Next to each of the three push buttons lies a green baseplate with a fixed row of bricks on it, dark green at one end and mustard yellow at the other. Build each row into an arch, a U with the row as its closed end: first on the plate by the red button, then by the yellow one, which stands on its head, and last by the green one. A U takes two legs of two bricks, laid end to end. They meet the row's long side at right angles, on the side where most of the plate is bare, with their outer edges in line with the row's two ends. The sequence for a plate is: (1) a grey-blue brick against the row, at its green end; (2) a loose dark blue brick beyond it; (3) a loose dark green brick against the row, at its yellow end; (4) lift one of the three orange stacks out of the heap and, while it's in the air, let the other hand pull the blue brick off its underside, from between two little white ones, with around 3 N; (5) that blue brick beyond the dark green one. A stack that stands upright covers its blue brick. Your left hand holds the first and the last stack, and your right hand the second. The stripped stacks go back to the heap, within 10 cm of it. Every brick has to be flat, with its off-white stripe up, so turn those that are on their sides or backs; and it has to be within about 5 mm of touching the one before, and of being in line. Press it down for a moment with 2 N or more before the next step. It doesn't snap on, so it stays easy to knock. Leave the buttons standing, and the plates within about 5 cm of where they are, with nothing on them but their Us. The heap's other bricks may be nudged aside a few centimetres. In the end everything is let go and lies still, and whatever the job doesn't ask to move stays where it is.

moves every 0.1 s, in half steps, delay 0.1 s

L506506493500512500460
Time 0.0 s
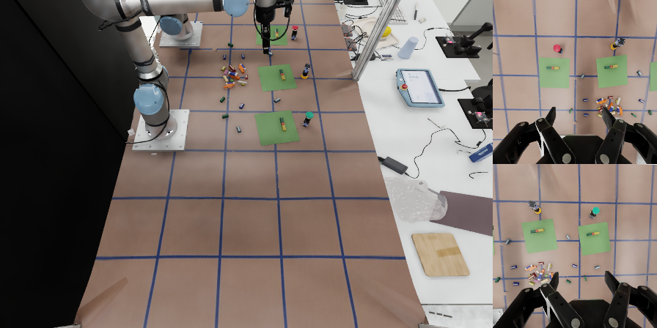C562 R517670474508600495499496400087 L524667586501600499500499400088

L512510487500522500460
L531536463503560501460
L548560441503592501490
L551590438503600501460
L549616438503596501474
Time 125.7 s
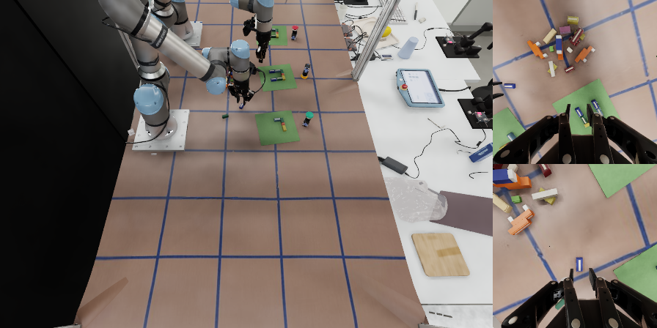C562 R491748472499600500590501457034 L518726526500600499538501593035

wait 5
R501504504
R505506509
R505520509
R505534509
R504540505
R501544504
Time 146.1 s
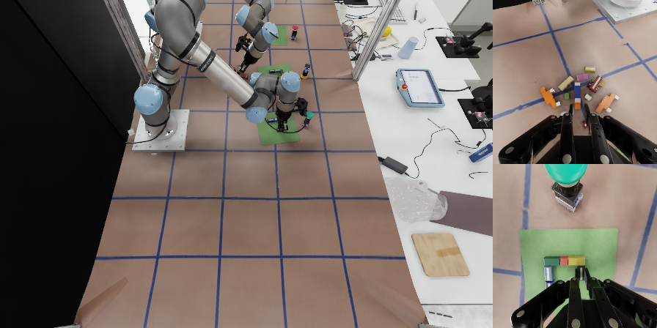C562 R539754434500600501514501401015 L488743524454587519538500593025

R498508501
R496508501
R496508501
R496506501
R496506501
R496506501
R496506501
R496506501
R496506501
R496506501
R496506501
R496506501
R496506501
R496506501498500501512 L490502502
R496506501498500501512 L481504505500496500500
R496506501498500501512 L481514505
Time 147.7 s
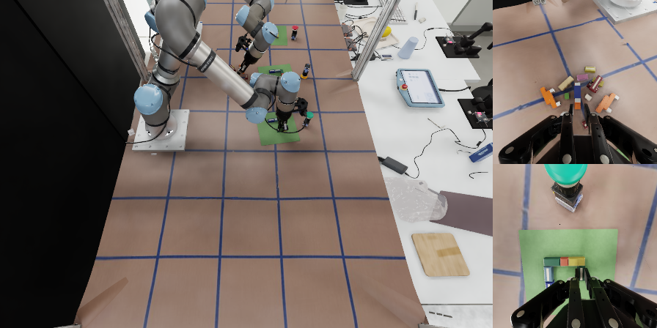C562 R540755434500600500515500401015 L487744524454586519538500593025

R496506501498500501512 L482522503
L488534502
R499500503 L492544501
R501498502 L496546500
R500494500 L496546500
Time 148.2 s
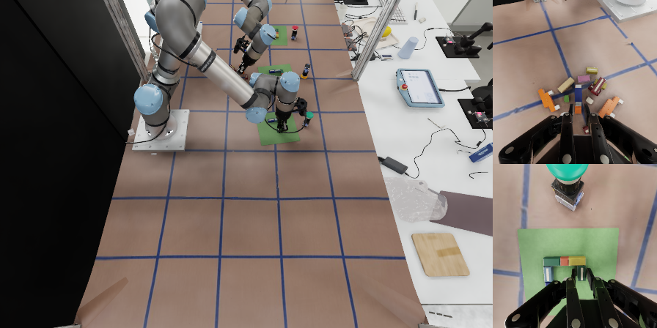C562 R539755434500600500515500401027 L485748524454587518536500593025

R499474503502504499500 L497540499
R496454506502508499500 L497534499
R484418525503536497500 L497528499
R472390545504562494500 L498522501
R453370574507598491505 L500516500
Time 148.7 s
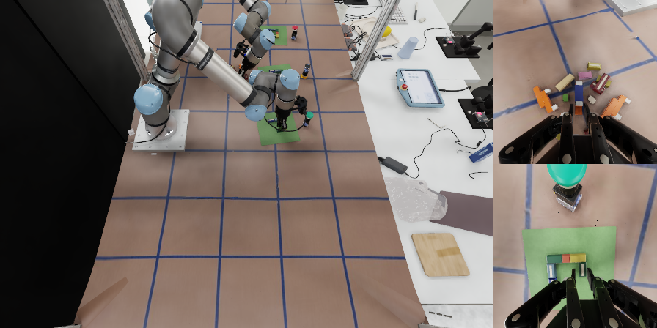C562 R538751435500600500509500400027 L485753524453587518536500593025

R439360596510628488505 L500510500
R428364613514648486505 L500506500500500500487
R421370623518662485505 L500504500500500500487
R416398627523668487500 L497502499500500500487
R413424630527672487500 L497500499
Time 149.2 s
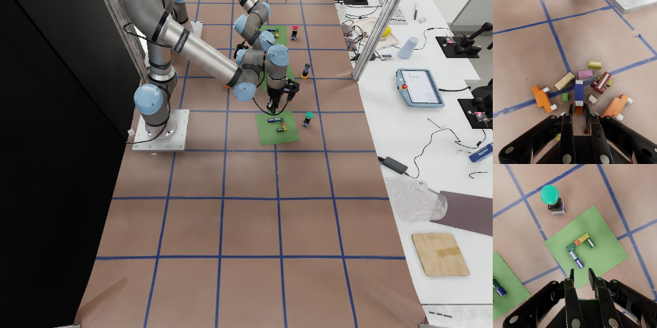C562 R529730450508600503442507419032 L485754524454587518536500593014

R411450635532678488500 L497480499
R409468638534682489500 L500462500
R407480643539688491500 L503434492499494503500
R404488646544692492500 L511408485497488503500
R400492652549698494500 L535416459495464515500
